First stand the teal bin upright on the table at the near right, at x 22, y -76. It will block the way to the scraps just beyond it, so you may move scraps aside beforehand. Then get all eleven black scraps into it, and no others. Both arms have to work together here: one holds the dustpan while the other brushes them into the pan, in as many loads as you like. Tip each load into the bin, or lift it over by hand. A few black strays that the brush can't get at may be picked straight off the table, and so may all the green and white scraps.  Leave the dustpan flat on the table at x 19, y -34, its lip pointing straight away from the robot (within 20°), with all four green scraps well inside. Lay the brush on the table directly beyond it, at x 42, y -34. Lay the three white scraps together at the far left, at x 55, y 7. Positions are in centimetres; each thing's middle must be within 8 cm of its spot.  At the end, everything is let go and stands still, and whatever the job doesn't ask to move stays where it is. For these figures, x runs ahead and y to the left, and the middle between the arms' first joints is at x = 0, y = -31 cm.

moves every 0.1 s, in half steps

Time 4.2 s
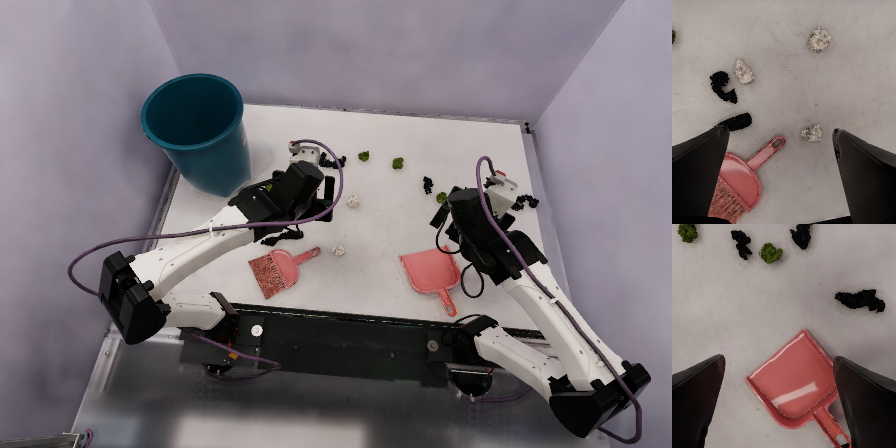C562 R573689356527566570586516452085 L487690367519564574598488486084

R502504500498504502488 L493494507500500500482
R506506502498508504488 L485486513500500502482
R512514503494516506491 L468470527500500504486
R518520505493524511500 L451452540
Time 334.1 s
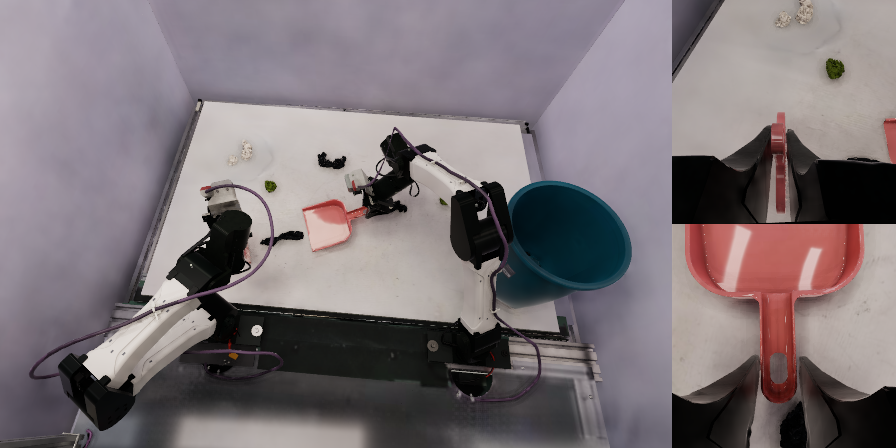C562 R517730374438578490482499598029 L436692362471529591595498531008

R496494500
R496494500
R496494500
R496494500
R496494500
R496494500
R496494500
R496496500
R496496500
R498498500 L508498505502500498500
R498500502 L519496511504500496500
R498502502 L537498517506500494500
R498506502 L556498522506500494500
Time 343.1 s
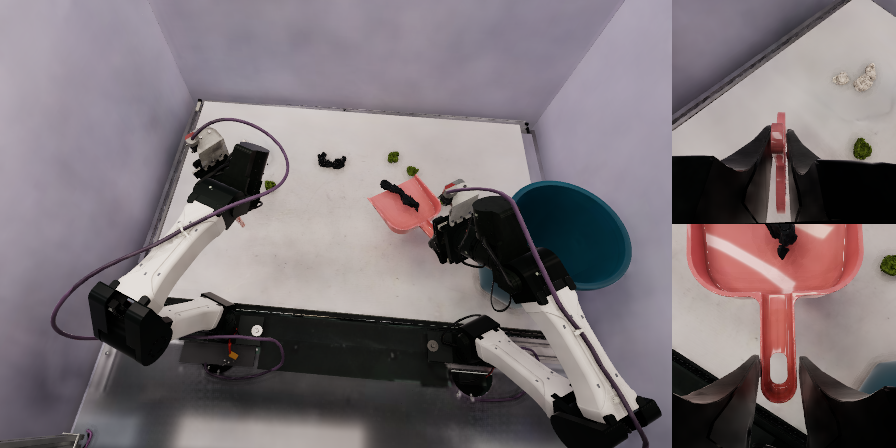C562 R552682340469569565591502541029 L424675376430530564567499574008

R570350500518534503490
R580362494514538501490
R583378487510540499490
R589412489504544498490
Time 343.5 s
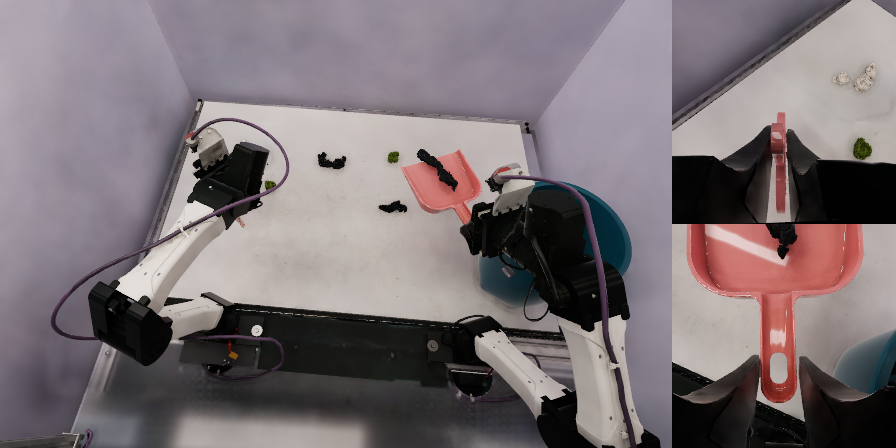C562 R564659338479561577597502525029 L424675376430530564567499574008

R590440493500548496490
R592464499496552496490
R590474501496552496490
R592470499500554496490
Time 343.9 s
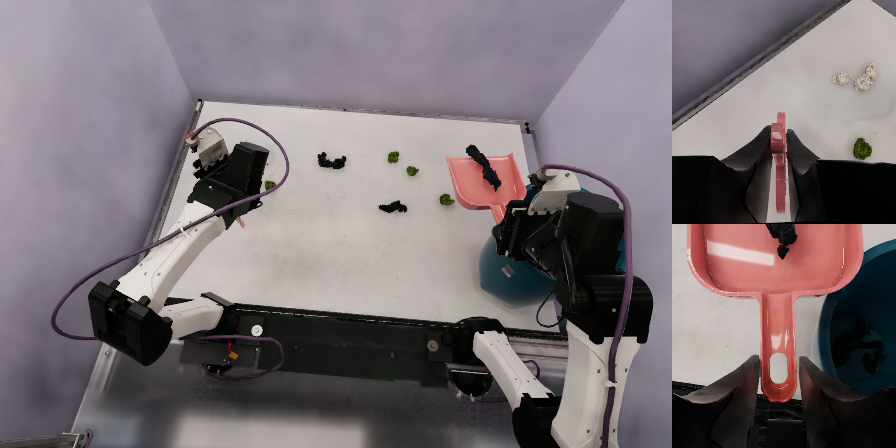C562 R579655335501563578600502498029 L424675376430530564567499574008

R590464499502554496490
R584458497502552498490
R582454495502552498490
R566460501502548506490
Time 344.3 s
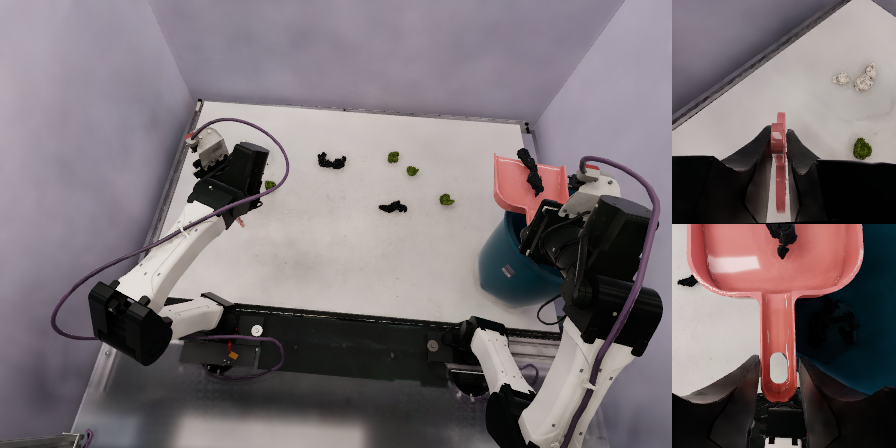C562 R592651331522564574595502470029 L424675376430530564567499574008

R552466502503544514490
R531476510508538523490
R517480515511534533490
R504482520515532539490
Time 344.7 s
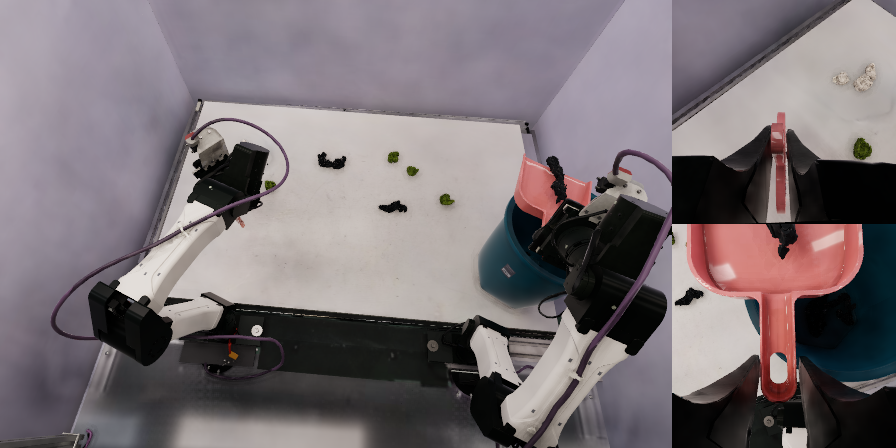C562 R596651329528566569587513452029 L424675376430530564567499574008

R498482522517530543490
R496480524520532545490
R496480524520532545490
R498480526520532545490
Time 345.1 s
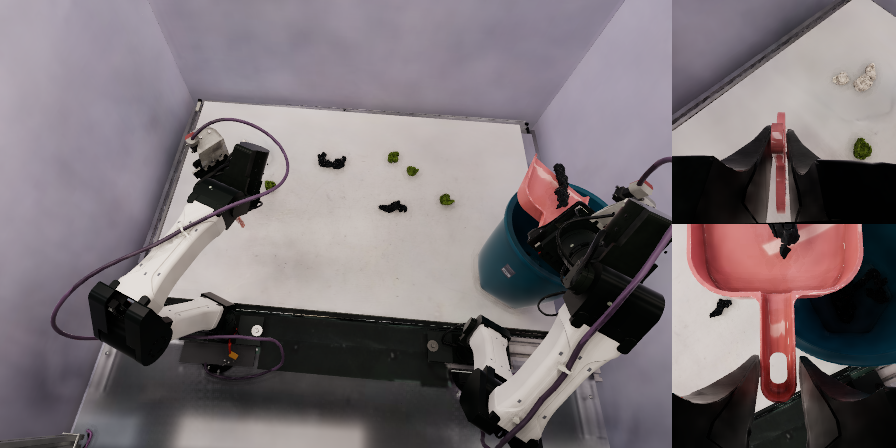C562 R594650330525568569573534441029 L424675376430530564567499574008

R498480526520532545490
R502478526522532544490
R504480528522532544490
R506480528522532544490
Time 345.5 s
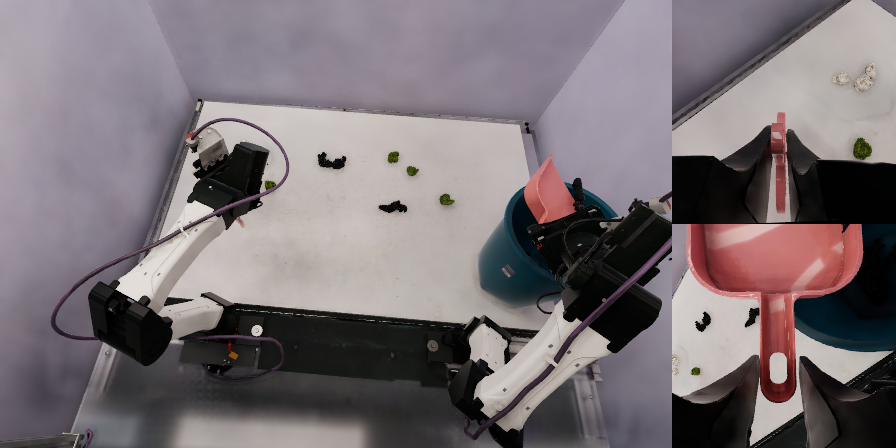C562 R593649331522567571552553434029 L424675376430530564567499574008

R504482530522530544490
R506482530520530545490
R510482529520532545490
R512482527520532545490
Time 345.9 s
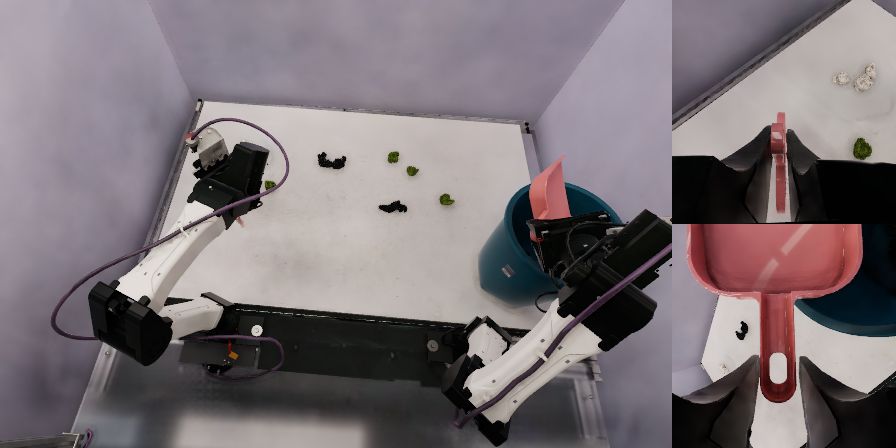C562 R593647332519565574529568432029 L424675376430530564567499574008

R516482527522532546490
R520480526522532544490
R522480526524532544490
R522478528523530542490
